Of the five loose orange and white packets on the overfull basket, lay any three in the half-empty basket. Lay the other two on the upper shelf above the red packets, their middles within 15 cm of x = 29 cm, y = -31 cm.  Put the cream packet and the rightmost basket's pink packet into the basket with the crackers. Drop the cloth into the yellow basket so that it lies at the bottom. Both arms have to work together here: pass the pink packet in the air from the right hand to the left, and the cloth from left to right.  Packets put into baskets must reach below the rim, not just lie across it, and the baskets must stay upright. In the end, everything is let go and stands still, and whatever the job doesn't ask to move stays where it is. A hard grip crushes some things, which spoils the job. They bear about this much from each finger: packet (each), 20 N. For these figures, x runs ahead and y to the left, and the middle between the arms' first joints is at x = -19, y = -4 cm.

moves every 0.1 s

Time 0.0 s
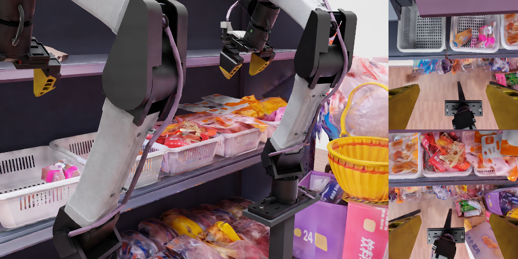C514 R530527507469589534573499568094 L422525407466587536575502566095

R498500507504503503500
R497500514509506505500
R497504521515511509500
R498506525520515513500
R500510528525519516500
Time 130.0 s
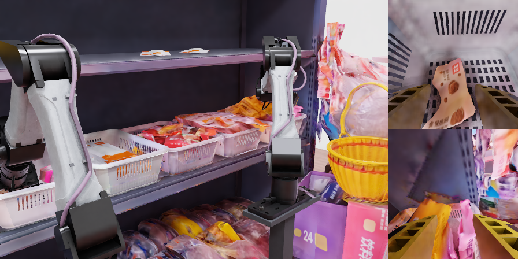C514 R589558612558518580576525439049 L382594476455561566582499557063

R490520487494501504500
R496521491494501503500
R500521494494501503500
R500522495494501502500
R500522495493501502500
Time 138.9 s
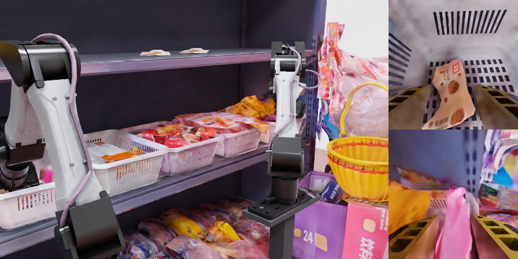C514 R598573619546543578580518442045 L382594476455561566582499557063

R502488501504501500500
R503490502504501500500
R502493502503501500500
R502495502
R502496502
R502496502
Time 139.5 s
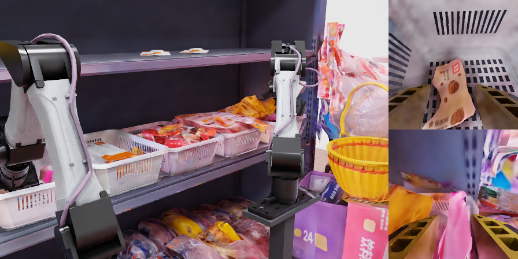C514 R598571619547542578580519443045 L382594476455561566582499557063

R502497502
R501497501
R501498501
hold
hold
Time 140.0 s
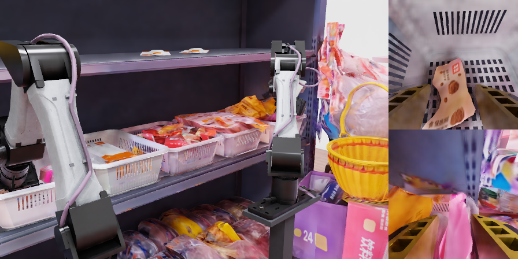C514 R598570619547541578579519442045 L382594476455561566582499557063

hold
R501503500499500501500
R500506499497500502500
R500509499495500502500
R499510499494500502500
R499513499493500503500
R499518498491500504500
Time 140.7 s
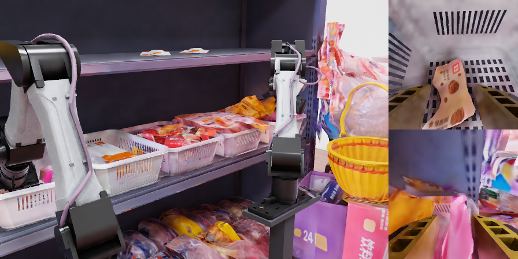C514 R598569620547542578579520442045 L382594476455561566582499557063

R499521498491500504500
R499525498490500504500
R498529497489500505500
R498532498489500505500
R498530500490499504500
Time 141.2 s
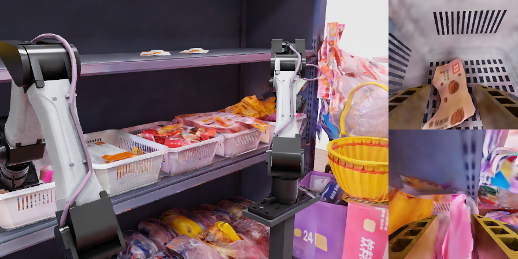C514 R598570619546547575577520440045 L382594476455561566582499557063

R499528501491499504500
R498527501492499503500
R498527500493499503500
R498527500493498503500
R498527500494498502500
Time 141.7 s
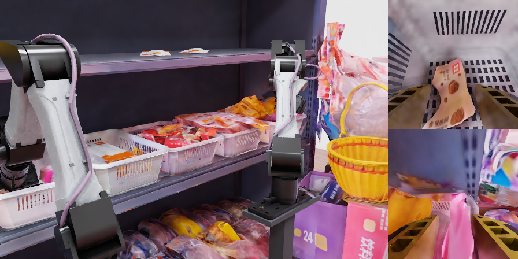C514 R598570620546549574577520439045 L382594476455561566582499557063

R498527500494498502500
R499526500494498502500
R499526500494498502500
R499526500494499502500
R499525499494499502500
R498524498494499502500
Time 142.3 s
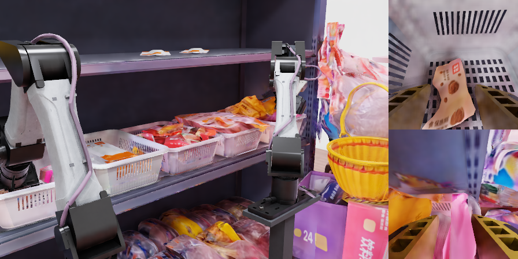C514 R598571621545549574577520440045 L382594476455561566582499557063

R498523496494499502500
R500500500500500500500
R500500500
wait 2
R500495501503499498500
R500491503505499496500
R500489501507498494500
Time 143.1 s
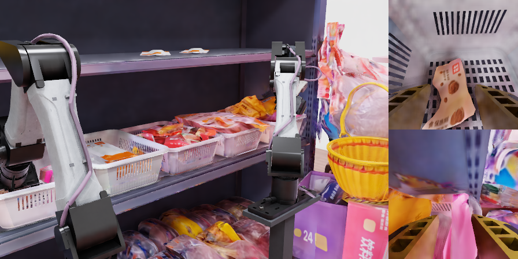C514 R598571621545548575577521440045 L382594476455561566582499557063

R500488499508498493500
R499491494505497493500
R498495489501497494500
R498495489499497495500
R498496489497498496500
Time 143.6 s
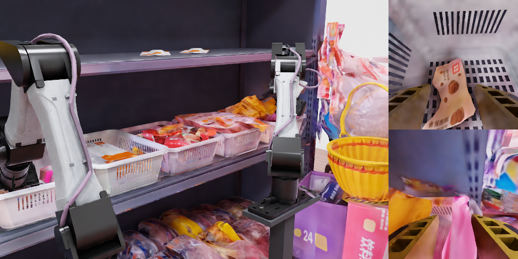C514 R599572621546541579579521443045 L382594476455561566582499557063

R498496491496498497500
R498487495
R499484496
R499484496
R499485496
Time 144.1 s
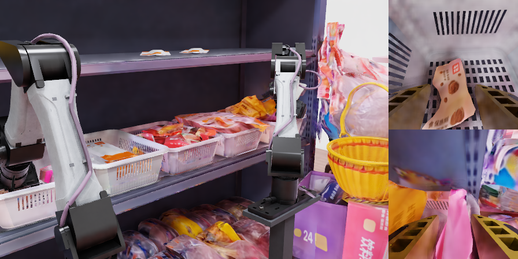C514 R599574620546543578580518443045 L382594476455561566582499557063

R499486497
R499486499
R500486502504501500500
R501486503505501500500
R501487503504501500500
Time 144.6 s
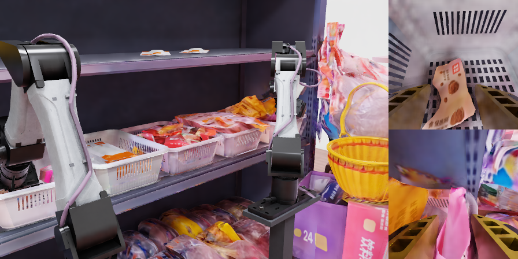C514 R598573618545544578581517444045 L382594476455561566582499557063

R501490503504501500500
R501492503504501500500
R501493503503501500500
R501494502
R501495502
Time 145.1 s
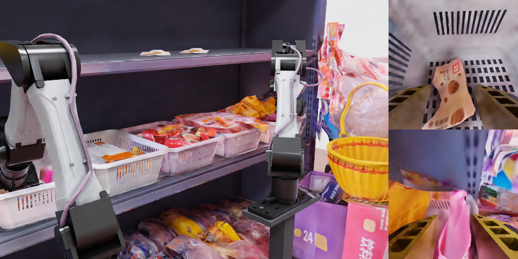C514 R598572619545543578581518444045 L382594476455561566582499557063

R501496501
R501496501
R501497501
R501498500
R501498500
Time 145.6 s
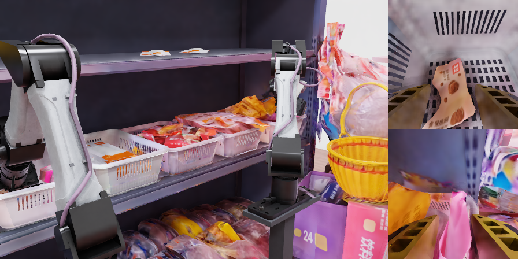C514 R598571619545542578581518444045 L382594476455561566582499557063

R501498501
R501498501
R501498501
hold
hold
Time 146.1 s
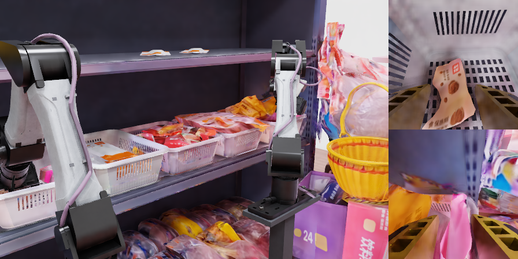C514 R598570619546542579580519444045 L382594476455561566582499557063

hold
R499505499499500502500
R499508498498501503500
R499511498497502505500
R499512498496502506500
R500516497495502506500
R500521497493503507500
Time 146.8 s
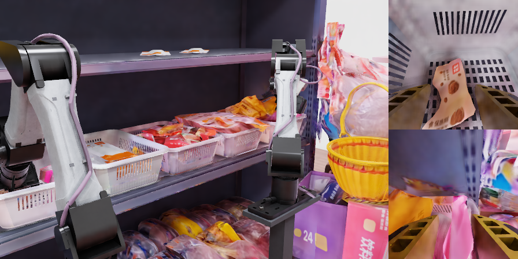C514 R598569620545543578578522442045 L382594476455561566582499557063

R499524496493502506500
R499526497492503506500
R499531497491503506500
R500530498491502505500
R501528500493502504500
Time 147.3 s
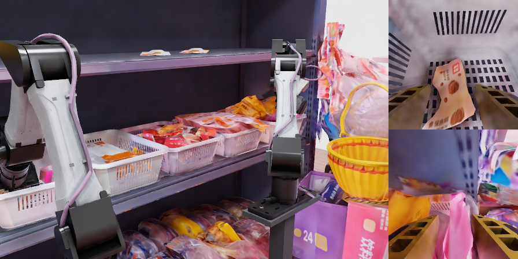C514 R598570619545548575575524439045 L382594476455561566582499557063

R501527500494501503500
R500527501494501502500
R500526501495501502500
R500526500495501502500
R500526499495500502500
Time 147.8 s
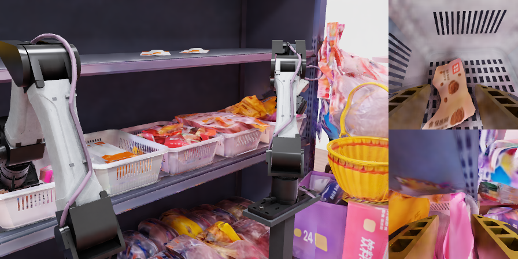C514 R599570620545549574574525438045 L382594476455561566582499557063

R500526499494500501500
R500526499494500501500
R499526499494500501500
R499523497495500501500
R500515497496500501500
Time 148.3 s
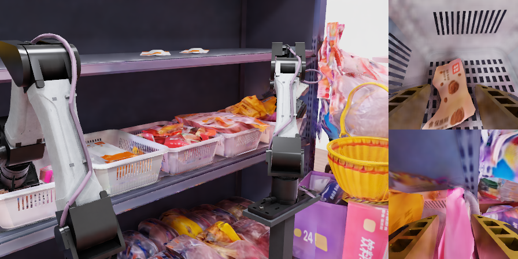C514 R599574620546551573574524437044 L382594476455561566582499557063

R499509497
R499509497
R498509498
R499509497
R499509497
R499509497
R499509498
R499508498
R499508498
R500500500500500500500
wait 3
R500500500500500500495
R500500500500500500495
R499500500500500500494
R499499501500499500494
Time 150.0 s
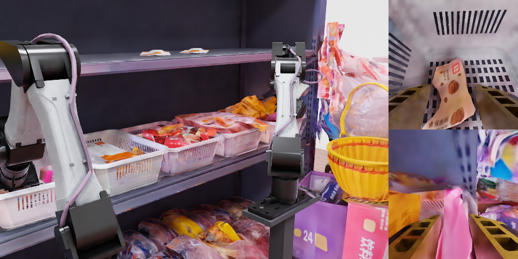C514 R599575620546551572574523436037 L382594476455561566582499557063

R499499501501499500494
R500499501501500500494
R500499501501500500494
R500499501500500500494
R501499500500500500494
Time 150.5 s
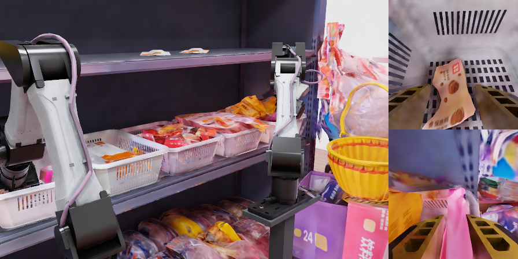C514 R599575620545551573574524437027 L382594476455561566582499557063

R501499500500500500494
R501499499500500499494
R501499500500501499494
R501499500500501499494
R501499499500501499494
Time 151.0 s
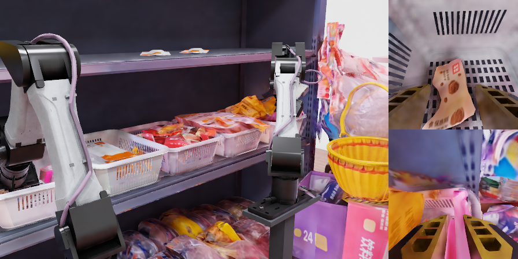C514 R598575620545551573574524438018 L382594476455561566582499557063

R502499499500501499494
R502499499500501499494
R502499499500501499494
R501499499500501500495
hold
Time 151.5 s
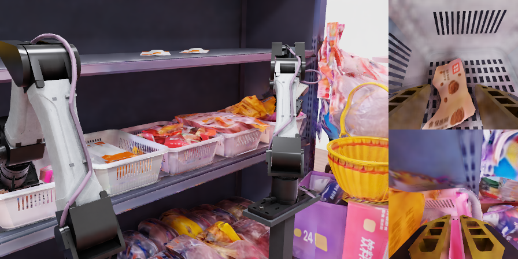C514 R598575620545551573574524438010 L382594476455561566582499557063

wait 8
R501496500501500499500
R501493500
R501489501503500497500
R502485502505500496500
R502481502508500495500
R502476503511499493500
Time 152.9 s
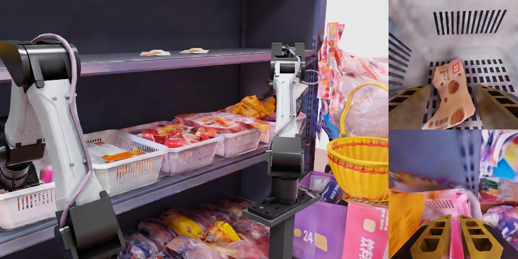C514 R599575620546549574574524437009 L382594476455561566582499557063

R501477501510499493500
R500478500509499494500
R500478500507499495500
R500478500506499496500
R500479500505499496500
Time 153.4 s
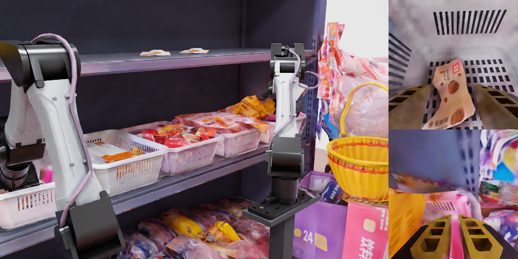C514 R599574620548544576575525438008 L382594476455561566582499557063

R500479500505499497500
R500479500504499497500
R500480500504499498500
R500481501504499498500
R501482502504499499500
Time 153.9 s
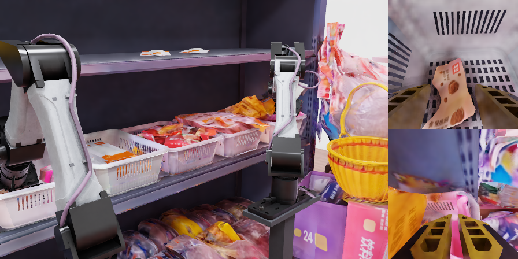C514 R598573619548543576576523439008 L382594476455561566582499557063

R501484503504500499500
R501485503504500500500
R500487504504500500500
R500489504504500500500
R500492504503500500500
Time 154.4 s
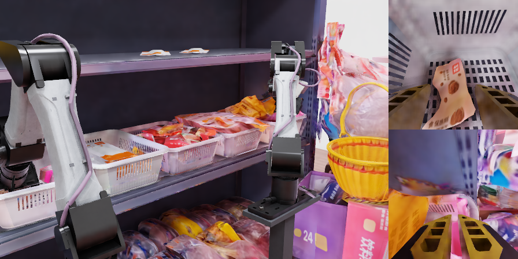C514 R599571619549542577576523439008 L382594476455561566582499557063

R500493504503500500500
R500493504503500500500
R500493504503500500500
R500494503
R499497502
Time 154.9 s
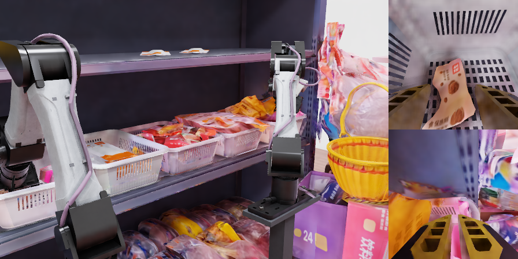C514 R599569620549540577576524440008 L382594476455561566582499557063

hold
hold
hold
hold
R499495500502500497522
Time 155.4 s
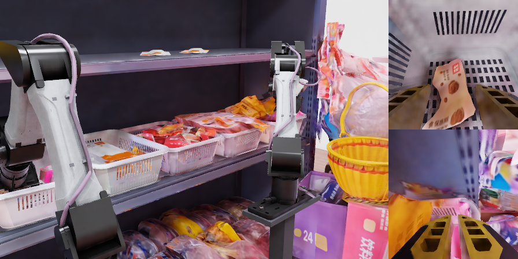C514 R599569620549539578576525440012 L382594476455561566582499557063

R500489499505501494522
R498486496506502490540
R497487491505502487537
R490492487501503487523
R484495486499503487505
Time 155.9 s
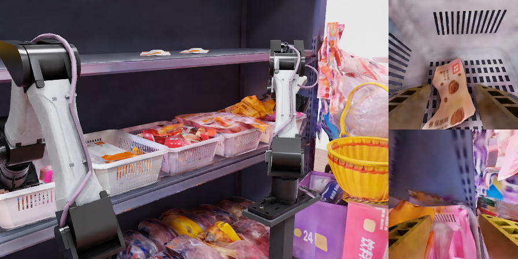C514 R599564619555529579576521439065 L382594476455561566582499557063

R481498487497502489500
R481502488496501491500
R489504491496501494500
R496506493496501496500
R499507494497501497500
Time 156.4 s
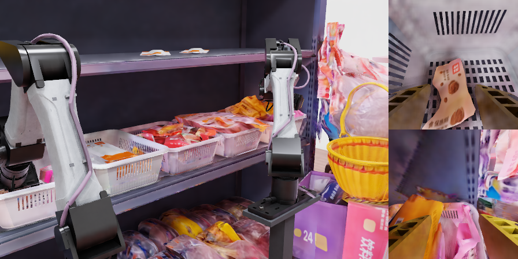C514 R593562617557524578577515439065 L382594476455561566582499557063

R500508494497500498500
R499509495496500498500
R499509495496500499500
R499507496497500499500
R499506497
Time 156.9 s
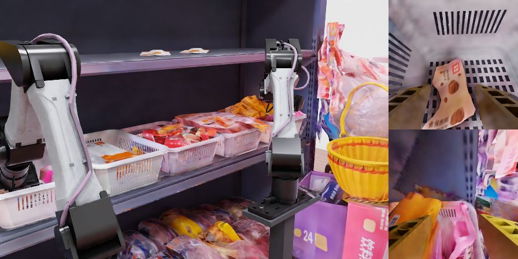C514 R593563615558525578577513438065 L382594476455561566582499557063

R499504498
hold
hold
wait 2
R495498496
R491496492502501500500
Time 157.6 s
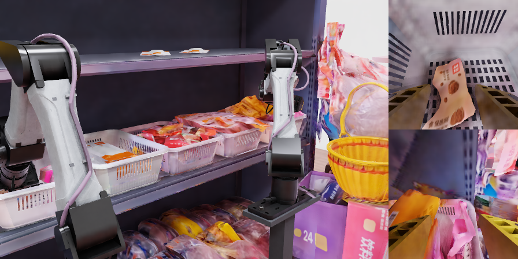C514 R593564614558526577577512438065 L382594476455561566582499557063

R485495486
R482495484503501499500
R483496485
R485497487503500500500
R493497493
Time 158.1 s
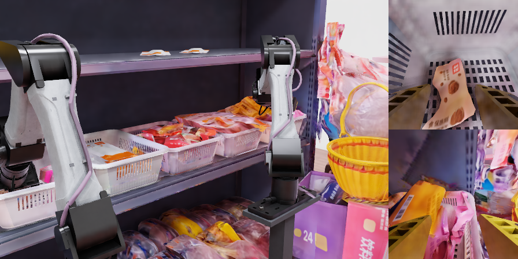C514 R585564608557525578578511439065 L382594476455561566582499557063

R498497497
R502497500
R502499500
hold
hold
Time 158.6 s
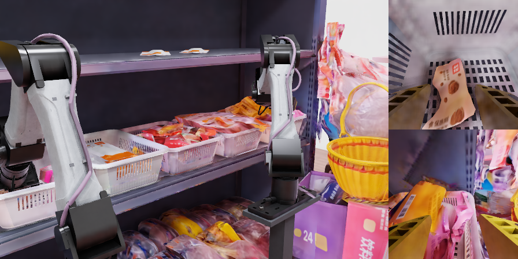C514 R585563607558524578578511439065 L382594476455561566582499557063

hold
hold
hold
hold
hold
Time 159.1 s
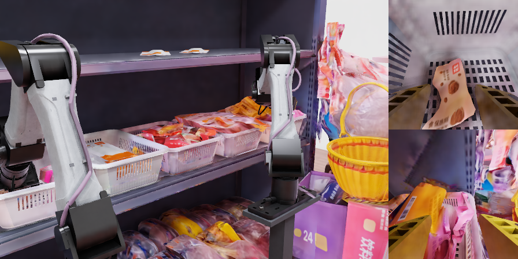C514 R585562608558524578578513439065 L382594476455561566582499557063

hold
R500499499497502495495
R500497497494503491495
R496495496489505484494
R489493496485505479494
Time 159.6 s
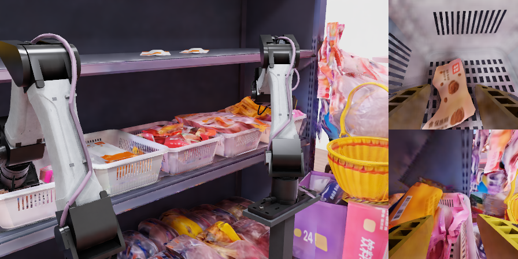C514 R585562606562522575576504435058 L382594476455561566582499557063

R484494498483504478494
R483494501482503478494
R488496504486503483494
R491500505489502488494
R495506504491501493494
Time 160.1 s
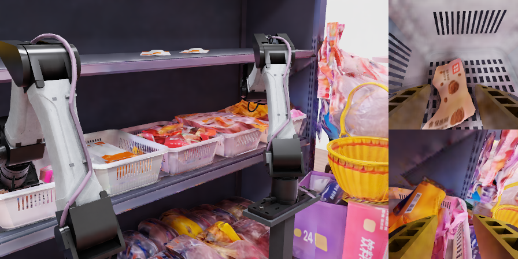C514 R579556606568517571573482434048 L382594476455561566582499557063

R498512504492501495494
R498513504493500497494
R498513505494500498494
R497513506494499498494
R497513506494499498494
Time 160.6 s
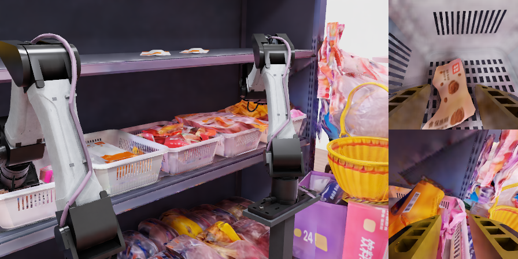C514 R579557606569517570572479434037 L382594476455561566582499557063

R497512505495499499494
R498510503496499499494
R499505501498500500494
R500500501500500500494
R500498501501500500494
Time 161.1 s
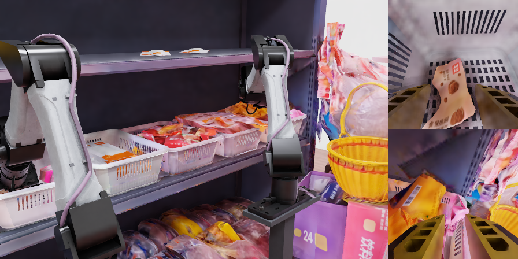C514 R578560607569520570572475436026 L382594476455561566582499557063

R500499500501500500494
R500500500500500500494
R500500500501500500494
R500499500501500500494
R500499500501500500495
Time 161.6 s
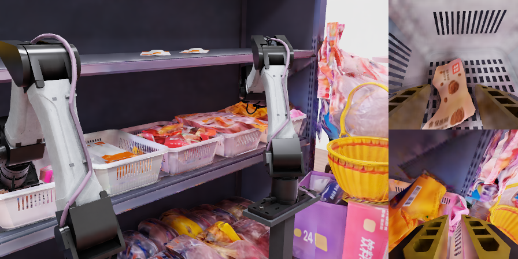C514 R578560607569520570572475436016 L382594476455561566582499557063

hold
hold
hold
hold
hold
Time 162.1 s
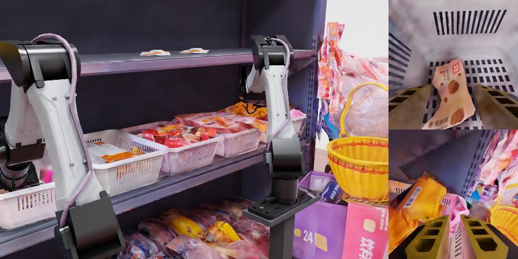C514 R578559607569519570572476435014 L382594476455561566582499557063

hold
hold
R500502499
R503503503502498504516
R505504506505496508516
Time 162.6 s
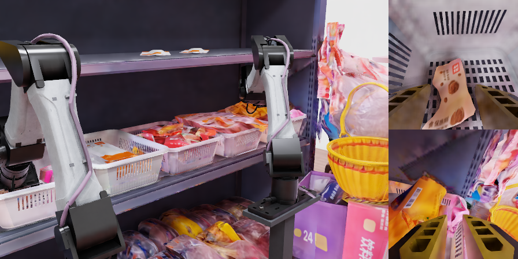C514 R578559607568519570573477436025 L382594476455561566582499557063

R513506508509494513509
R519507510511493517500
R525509510510494518516
R525512509509494517516
R520515512506494516509
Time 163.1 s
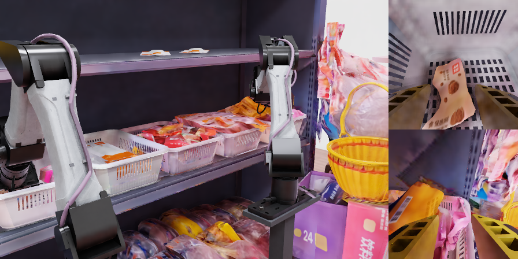C514 R587561610562522575578495437045 L382594476455561566582499557063

R516516514503494514500
R514515515500495513500
R514514514498496513500
R512514511494497512500
R511518508491498512500
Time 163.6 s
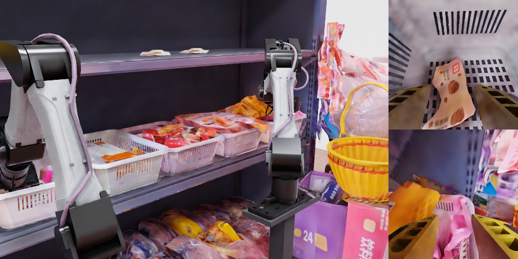C514 R593566615556530577579505439045 L382594476455561566582499557063

R509515507492499509500
R508511507493499508500
R505508504495499506500
R504506501497499505500
R503505499498500504500
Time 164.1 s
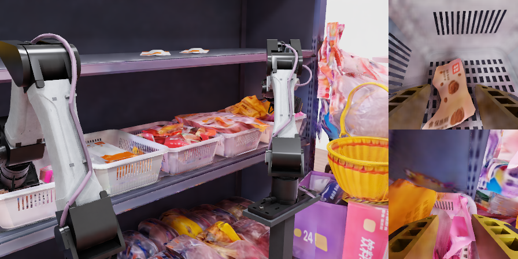C514 R595569617554537575579506440045 L382594476455561566582499557063

R502504499498500503500
R502503499498500503500
R503503499
R502502499
R502502499
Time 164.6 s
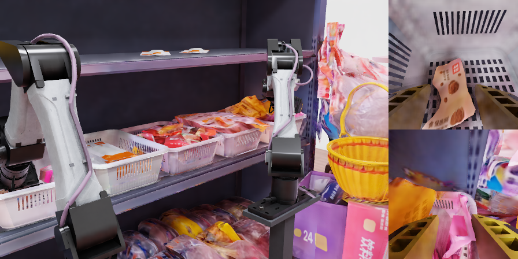C514 R595569617553540575579508440045 L382594476455561566582499557063

R502501500
R501501500
hold
hold
hold
R500503499499500500506
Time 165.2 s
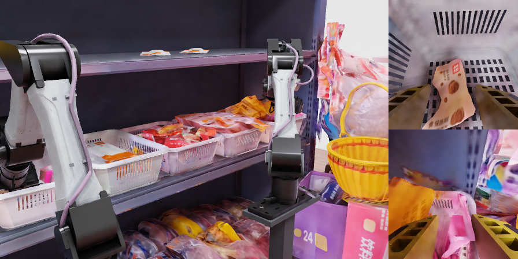C514 R595569617553540574579508439046 L382594476455561566582499557063

R501506498497499501506
R500509497496499502500
R500511497495499503500
R500513496493500504500
R500513496494500503500
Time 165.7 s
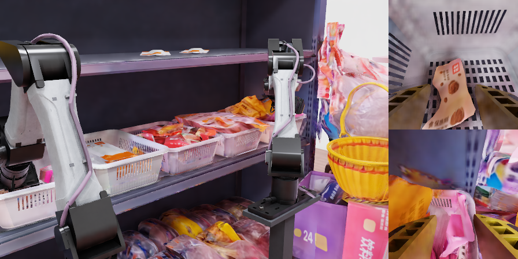C514 R596570617552544574579508439050 L382594476455561566582499557063

R500515496493500504500
R499518495492500504500
R499517495492500504500
R500518495492500504500
R500520496491499504500
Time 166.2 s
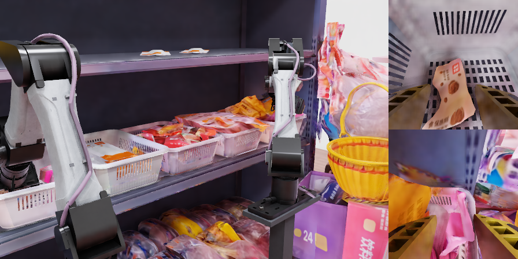C514 R596571617550548572579509439050 L382594476455561566582499557063

R500520496491499504500
R500520496492500503500
R500500500500500500500
R500500500500500500500
hold
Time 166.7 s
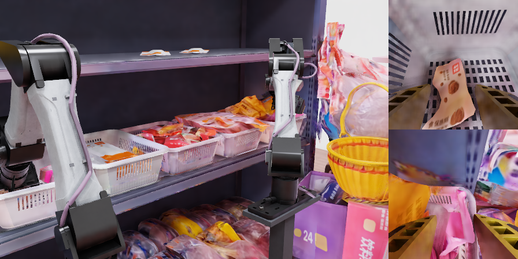C514 R596571617549551571579509439050 L382594476455561566582499557063

hold
R501497501503500498495
R502492502505500496495
R501492501507500494494
R501492499508500493500
R501496495505500493500
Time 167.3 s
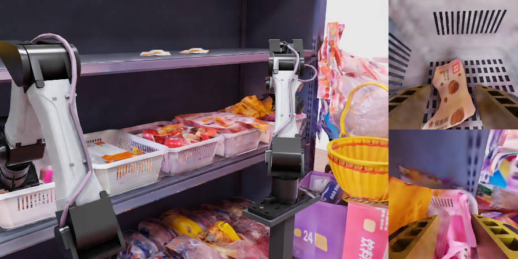C514 R596571618550545574579511440044 L382594476455561566582499557063

R501499492502500493500
R500499491499500494500
R500499491498500495500
R499496493498500497500
R500491495
